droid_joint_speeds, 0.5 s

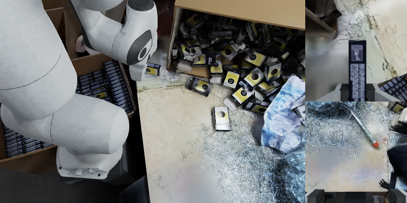R joints -1 -37 0 -160 -1 120 44, 322 -186 292, -4 -1 -100, 1 -100 1, 78. L joints 68 6 -10 -165 5 171 122, 188 471 72, 1 1 -100, -40 -92 -1, 18. Camera 153 12 749, 6 41 -91, 99 -14 0

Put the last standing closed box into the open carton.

[0.00, 0.00, 0.00, 0.00, 0.00, 0.00, 0.00, 0.00, 0.39, -0.25, 0.22, -0.19, -0.26, -0.06, 0.15, 0.79]
